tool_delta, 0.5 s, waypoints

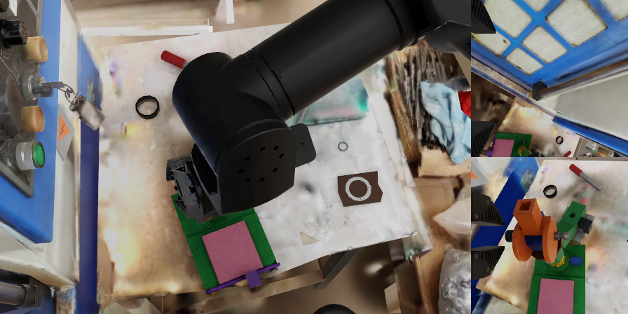R -80 805 271, -33 90 28, 33 39 -86, 28. L -209 511 -73, -32 84 44, 81 0 59, 108. Camera 1039, 0 93 37, 100 0 0

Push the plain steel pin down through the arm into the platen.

R540525459513497530501 L500500500500500500501
